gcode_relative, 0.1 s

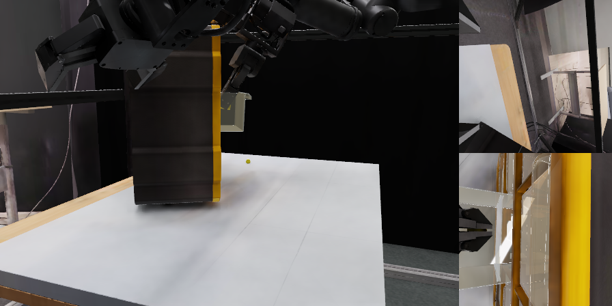R 349 -84 181, 43 26 -87, 51 -86 0, 4. L 365 324 216, 79 -23 -57, -27 -96 1, 107. Camera 43 693 224, 35 -92 -19, -94 -35 0

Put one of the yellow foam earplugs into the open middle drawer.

T1 G91 G1 X-0.3 Y0.6 Z0.2 A0.1 B0.1 C0.0 S0.0
